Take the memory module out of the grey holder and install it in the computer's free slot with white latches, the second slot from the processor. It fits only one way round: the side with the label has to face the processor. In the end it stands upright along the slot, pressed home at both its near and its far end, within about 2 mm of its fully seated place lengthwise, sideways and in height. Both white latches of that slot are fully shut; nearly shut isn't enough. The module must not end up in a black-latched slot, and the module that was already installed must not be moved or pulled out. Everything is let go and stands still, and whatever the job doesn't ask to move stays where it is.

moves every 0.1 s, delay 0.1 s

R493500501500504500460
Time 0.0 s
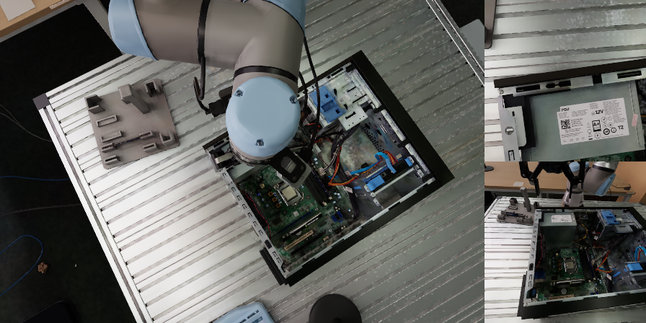C581 R500656281499600505592499540088

R486501503499508500460
R467501507499519501460
R453502510499527501460
R435502514499538501475
R429503516499542501486
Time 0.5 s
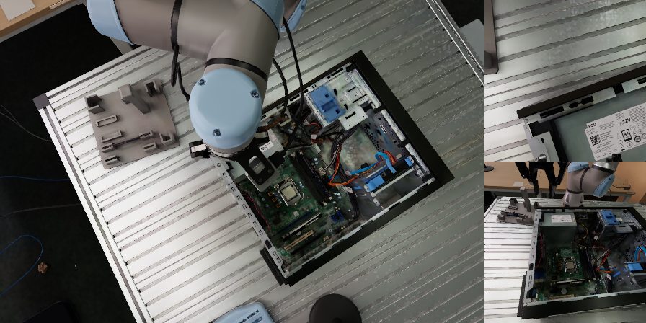C581 R487657284499600504599501515038

R425502517499544501500
R425503516499544501500
R424503517499544502500
R424503516499544502500
R424503516499543501500
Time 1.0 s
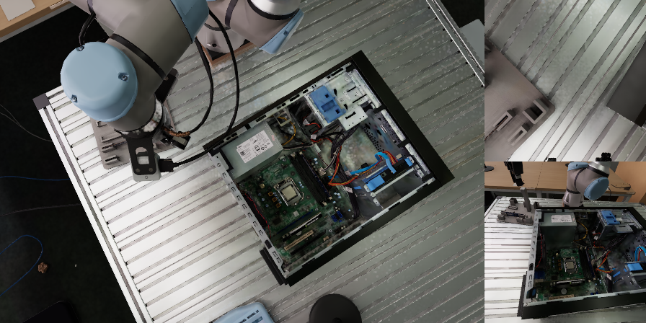C581 R454658291499600503586502449031

R424504516499544501500
R431516515499540501500
R438528513499536501500
R459546509499524500500
R474555506499516500500
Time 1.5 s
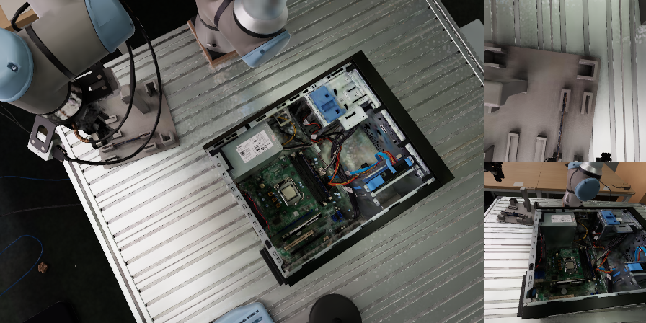C581 R423666298499600502540502408031

R491560502499506500500
R495558501
R500549500
R500541501
R500526500499500499500
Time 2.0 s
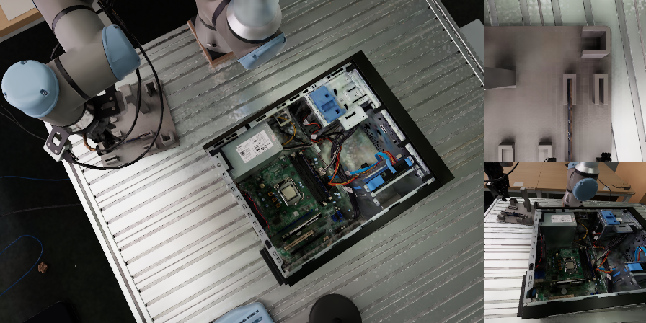C581 R418692299499600501531501405031

R500518500
R500507500
R500504500
hold
hold
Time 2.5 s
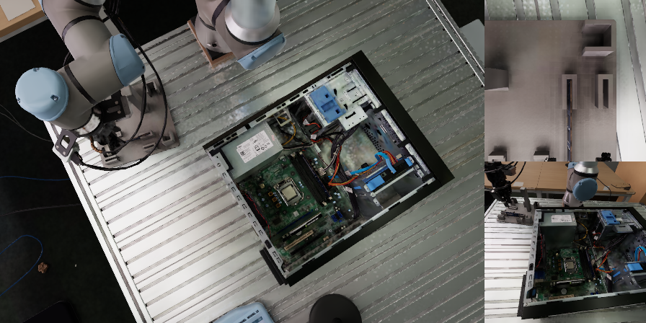C581 R418696299500600500531500405031

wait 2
R499507501
R498514501
R497526502500499500500
R497533502
R498534502
R499529501500499500500
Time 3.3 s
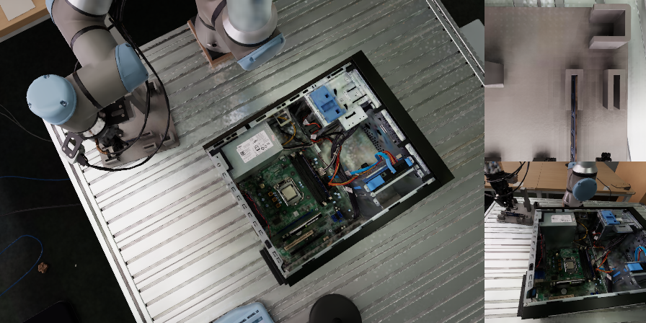C581 R417707299500600500532500405031

R500521500
R500516500
R500508500
R500503500
R500500500
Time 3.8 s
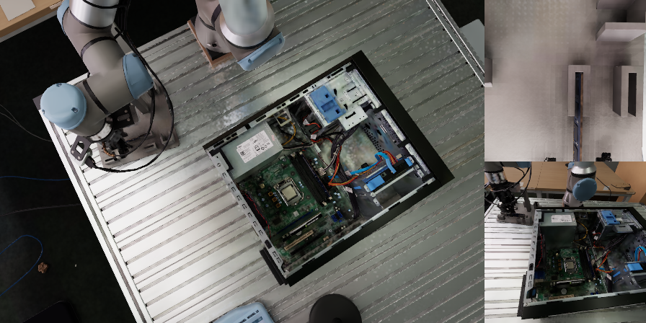C581 R417713299500600500533500405031

R500500500
hold
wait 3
R500498499500500500470
R500498499500500500470
R500498499500500500472
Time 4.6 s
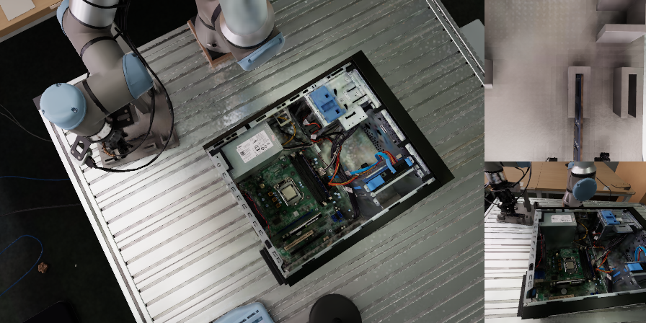C581 R417713299500600500533500405021

R500499500500500500487
R500500500
hold
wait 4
R501494500
R501488500
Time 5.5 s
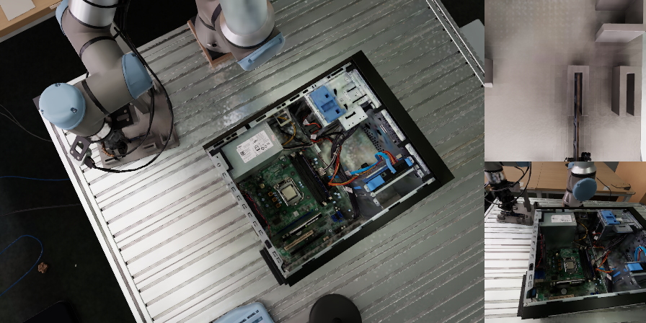C581 R417713299500600500533500405003

R500479500
R499476499
R499470499
R500468499
R500473500
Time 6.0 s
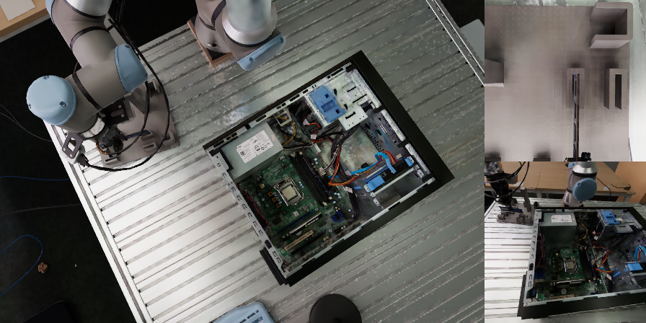C581 R417703299500600500532500405003

R500482500
R499492500
R499496499
hold
hold
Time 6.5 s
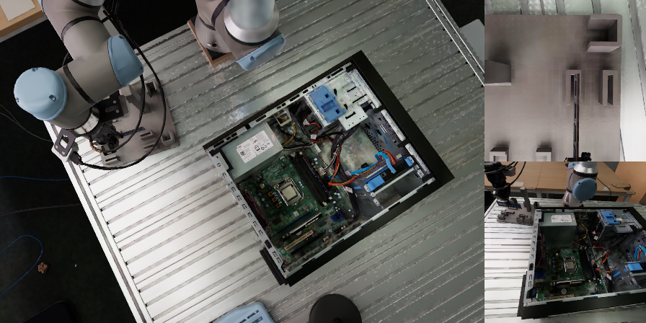C581 R417697299500600500532500405003

hold
R500492500
R500485500500502500498
R500465500500503500498
R500451500500505500498
R505434499500507501498
R510429498500509501498
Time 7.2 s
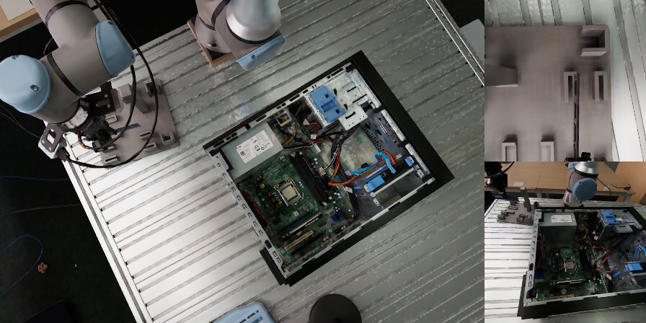C581 R417684299500600500528500404003

R532436495500515501498
R549449493500519500498
R568473491500523500498
R572487490500523500498
R577500490500523500498
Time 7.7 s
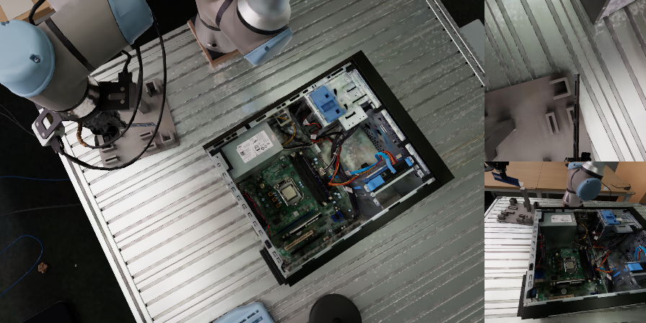C581 R436661296500600500502500400003

R578501490500523500498
R578502490500523500498
R577502490500523500498
R577502490500522500498
R577501490500522501498
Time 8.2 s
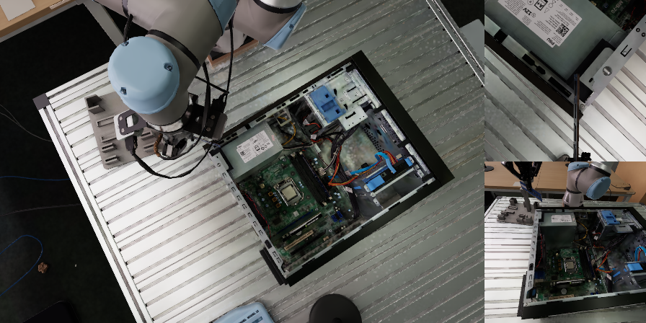C581 R471662291500600500465500406003

R577501490500523501498
R576501489500523500498
R576502489500523500498
R576501489500522500498
R570501490500521500498
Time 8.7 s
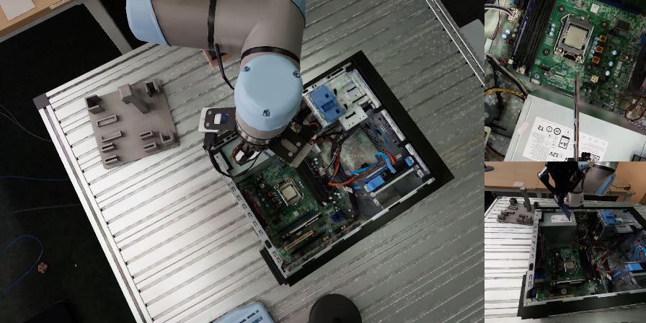C581 R506662287500600500435500424003

R563501491500519500498
R550501493500515500498
R541500494500512500498
R526500496500508500498
R518500497500506500498
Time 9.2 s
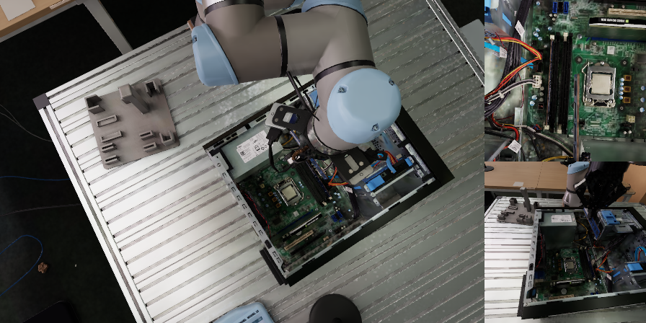C581 R531663284500600501417500444003

R508500498
R504500499
hold
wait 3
R502506497
R504512495
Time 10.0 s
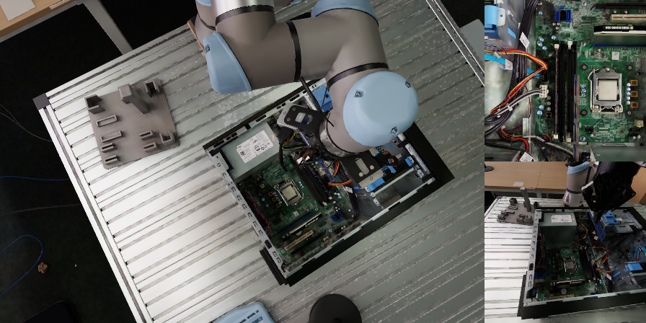C581 R534663283500600501415500447003

R508528488501500501498
R512539484
R513550481502500501498
R512553483
R507554489502500501498
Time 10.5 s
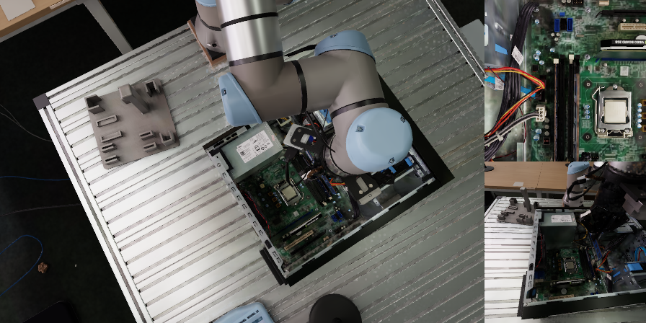C581 R539678276499600502415500447003

R504552495
R501545500502500502498
R500539501
R500529501
R499523501
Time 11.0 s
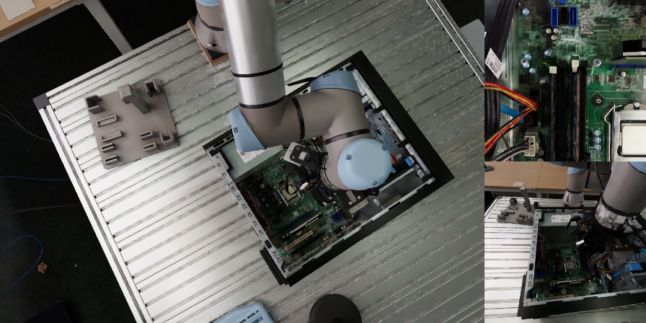C581 R541698274497600504415500447003

R499515501
R499513501
R499507501
R499504500
R499500501
